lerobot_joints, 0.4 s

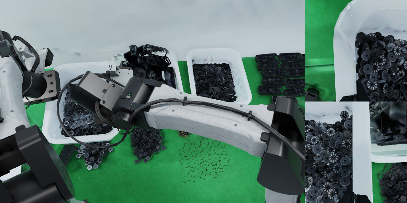R joints 63 111 98 -50 26 60, 280 155 169, 58 17 -80, 1 -98 -21, 2. L joints 24 91 81 -65 20 18, 332 311 168, 36 -22 -91, 0 -97 23, 2. Camera -74 84 751, 53 -4 -85, -8 -100 0
{"right_j1.pos": 62.7, "right_j2.pos": 110.5, "right_j3.pos": 98.5, "right_j4.pos": -50.2, "right_j5.pos": 25.7, "right_j6.pos": 59.7, "right_grip.pos": 2, "left_j1.pos": 23.5, "left_j2.pos": 91.3, "left_j3.pos": 81.2, "left_j4.pos": -65.0, "left_j5.pos": 19.9, "left_j6.pos": 18.3, "left_grip.pos": 2}

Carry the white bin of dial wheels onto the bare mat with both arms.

{"right_j1.pos": 69.6, "right_j2.pos": 82.8, "right_j3.pos": 69.4, "right_j4.pos": -52.3, "right_j5.pos": 29.5, "right_j6.pos": 67.9, "right_grip.pos": 0, "left_j1.pos": 9.3, "left_j2.pos": 63.4, "left_j3.pos": 60.4, "left_j4.pos": -63.9, "left_j5.pos": 14.6, "left_j6.pos": 4.3, "left_grip.pos": 0}
